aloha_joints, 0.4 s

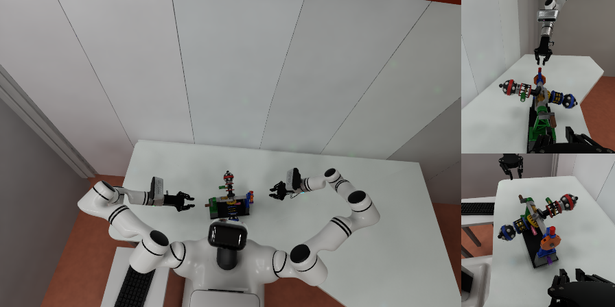R joints 63 51 -1 70 -4 51 250, 365 -186 198, 8 63 -77, 99 -12 1, 20. L joints -48 -54 18 -73 -36 -67 157, 280 190 206, 17 -86 -48, -98 -19 -1, 26. Camera -161 6 1423, 51 2 -86, 8 -100 3
[-0.836, -0.942, 0.321, -1.281, -0.624, -1.175, 2.737, 0.41, 1.108, 0.890, -0.014, 1.223, -0.077, 0.892, 4.369, 0.33]

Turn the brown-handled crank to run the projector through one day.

[-0.836, -0.938, 0.324, -1.281, -0.623, -1.177, 2.734, 0.43, 1.108, 0.890, -0.014, 1.223, -0.077, 0.892, 4.369, 0.33]
